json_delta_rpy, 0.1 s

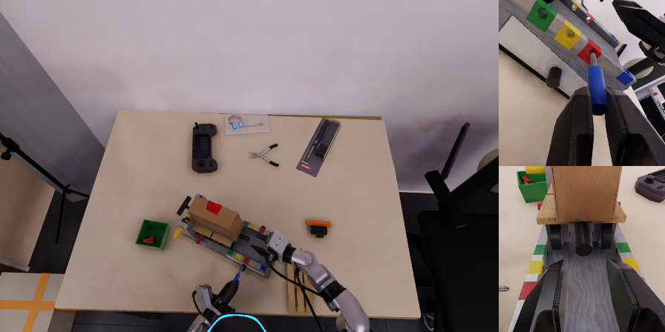R 336 -27 126, 38 86 -35, 91 -41 -2, 31. L 218 34 79, 84 -53 -13, -27 -60 75, 12. Camera 67 -24 1099, 48 3 -88, 5 -100 -1

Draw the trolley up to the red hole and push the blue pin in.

{"right": {"grip": 0.37}, "left": {"grip": 0.00}}
